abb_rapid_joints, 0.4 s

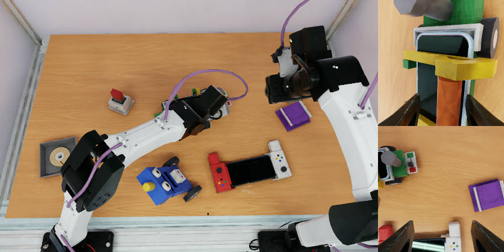R joints 9 93 97 -69 0 0, 372 -243 242, 41 7 -91, 16 -99 0, 52. L joints -49 124 95 -32 -25 33, 399 -34 86, 61 -5 -79, -77 -28 -58, 42. Camera 0 -3 863, 40 -1 -92, -1 -100 1
T_ROB_R: MoveAbsJ [8.6,93.2,96.7,-68.6,-0.4,0.3], vmax, fine, tool0;
T_ROB_R: g_MoveTo 52.2;
T_ROB_L: MoveAbsJ [-48.7,123.7,95.0,-32.1,-25.1,33.2], vmax, fine, tool0;
T_ROB_L: g_MoveTo 41.9;

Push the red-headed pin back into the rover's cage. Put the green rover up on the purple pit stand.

T_ROB_R: g_MoveTo 51.6;
T_ROB_L: MoveAbsJ [-49.7,118.2,93.7,-36.6,-23.8,32.2], vmax, fine, tool0;
T_ROB_L: g_MoveTo 42.5;
